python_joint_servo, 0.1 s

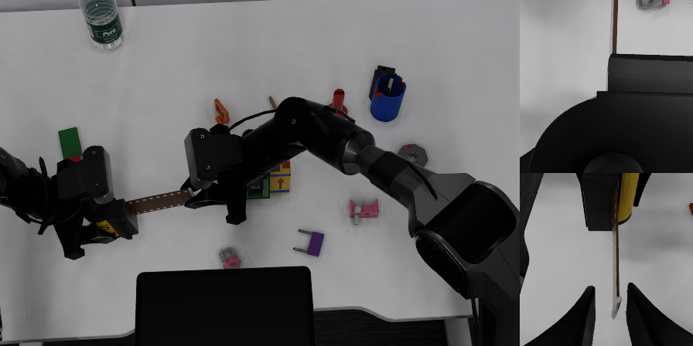R joints 40 113 -82 50 49 -87, 274 88 147, -10 70 -70, 99 14 0, 21. L joints 7 91 -46 -38 56 111, 262 221 97, 7 -50 -86, -99 -14 0, 49. Camera -193 17 1144, 45 -2 -89, -5 -100 0
right.servo_j([0.705, 1.967, -1.431, 0.869, 0.863, -1.526])
right.gripper.move(0.021)
left.servo_j([0.116, 1.582, -0.802, -0.655, 0.980, 1.945])
left.gripper.move(0.049)

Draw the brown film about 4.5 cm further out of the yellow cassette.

right.servo_j([0.706, 1.976, -1.418, 0.872, 0.842, -1.535])
right.gripper.move(0.020)
left.gripper.move(0.037)
